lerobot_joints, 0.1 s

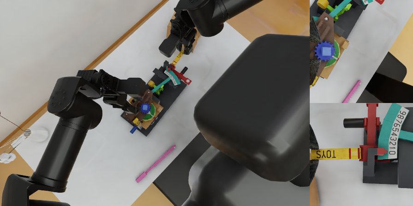R joints -64 -52 100 -110 0 52 56, 350 -258 167, -8 -5 -100, 99 14 -9, 17. L joints -54 42 -77 -105 -5 5 -82, 293 52 259, -38 -25 -89, -59 80 2, 27. Camera 140 119 1049, 14 -14 -98, -70 -71 0
{"right_j1.pos": -63.8, "right_j2.pos": -52.1, "right_j3.pos": 99.9, "right_j4.pos": -110.1, "right_j5.pos": 0.5, "right_j6.pos": 51.8, "right_j7.pos": 55.8, "right_grip.pos": 18, "left_j1.pos": -53.9, "left_j2.pos": 41.8, "left_j3.pos": -77.1, "left_j4.pos": -105.4, "left_j5.pos": -5.0, "left_j6.pos": 5.5, "left_j7.pos": -81.7, "left_grip.pos": 28}

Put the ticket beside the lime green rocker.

{"right_j1.pos": -63.4, "right_j2.pos": -51.8, "right_j3.pos": 100.0, "right_j4.pos": -109.3, "right_j5.pos": 0.5, "right_j6.pos": 51.3, "right_j7.pos": 55.4, "right_grip.pos": 13, "left_j1.pos": -53.9, "left_j2.pos": 41.8, "left_j3.pos": -77.1, "left_j4.pos": -105.4, "left_j5.pos": -5.0, "left_j6.pos": 5.5, "left_j7.pos": -81.7, "left_grip.pos": 28}
